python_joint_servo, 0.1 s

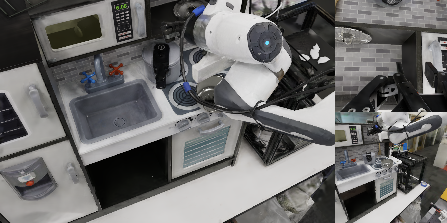R joints 13 -3 1 -112 -29 168 29, 706 193 820, 87 12 -47, -14 99 -1, 37. Camera 58 501 1399, 55 -25 -80, -41 -91 0
arm.servo_j([0.222, -0.056, 0.019, -1.948, -0.500, 2.938, 0.513])
arm.gripper.move(0.037)

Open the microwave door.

arm.servo_j([0.190, -0.040, 0.091, -1.908, -0.818, 2.916, 0.860])
